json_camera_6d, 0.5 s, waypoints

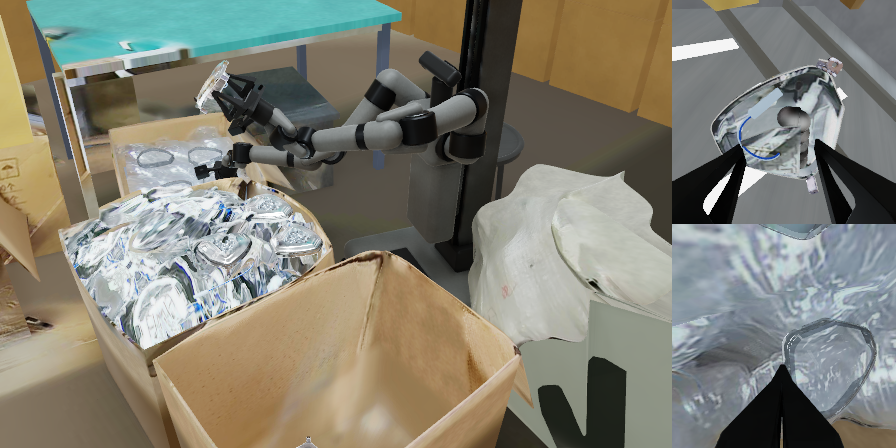R -395 -118 2254, -36 61 71, -31 -79 53, 0. L -272 -329 1557, -81 -50 -30, -23 74 -63, 67. Camera 1514, 0 -83 -56
{"right": {"position": [-0.395, -0.118, 2.254], "rotation": [-0.882, 0.031, -0.470, -0.308, -0.792, 0.527], "gripper": 0.000}, "left": {"position": [-0.272, -0.329, 1.557], "rotation": [-0.535, 0.440, 0.721, -0.231, 0.745, -0.626], "gripper": 0.067}}

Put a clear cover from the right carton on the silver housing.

{"right": {"position": [-0.394, -0.142, 2.250], "rotation": [-0.885, 0.047, -0.464, -0.286, -0.841, 0.460], "gripper": 0.000}, "left": {"position": [-0.259, -0.336, 1.557], "rotation": [-0.473, 0.138, 0.870, -0.435, 0.822, -0.367], "gripper": 0.027}}
